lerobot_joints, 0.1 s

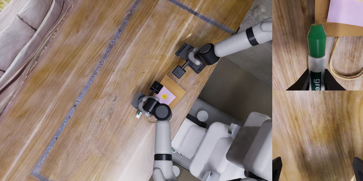R joints -77 51 -97 -102 31 44 -34, 367 -215 72, 0 0 -100, 97 -22 0, 88. L joints -45 29 -65 -103 -28 56 -76, 440 58 55, -2 0 -100, -100 7 2, 18. Camera 435 149 1375, 6 -10 -99, -87 -50 0
{"right_j1.pos": -76.7, "right_j2.pos": 50.8, "right_j3.pos": -96.7, "right_j4.pos": -102.3, "right_j5.pos": 31.2, "right_j6.pos": 44.1, "right_j7.pos": -34.1, "right_grip.pos": 97, "left_j1.pos": -45.3, "left_j2.pos": 29.2, "left_j3.pos": -64.7, "left_j4.pos": -102.6, "left_j5.pos": -28.4, "left_j6.pos": 56.4, "left_j7.pos": -76.4, "left_grip.pos": 20}

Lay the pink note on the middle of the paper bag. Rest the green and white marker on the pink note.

{"right_j1.pos": -77.1, "right_j2.pos": 51.9, "right_j3.pos": -97.1, "right_j4.pos": -102.1, "right_j5.pos": 30.5, "right_j6.pos": 43.1, "right_j7.pos": -34.8, "right_grip.pos": 99, "left_j1.pos": -45.5, "left_j2.pos": 28.4, "left_j3.pos": -66.1, "left_j4.pos": -103.9, "left_j5.pos": -29.1, "left_j6.pos": 58.1, "left_j7.pos": -75.8, "left_grip.pos": 15}
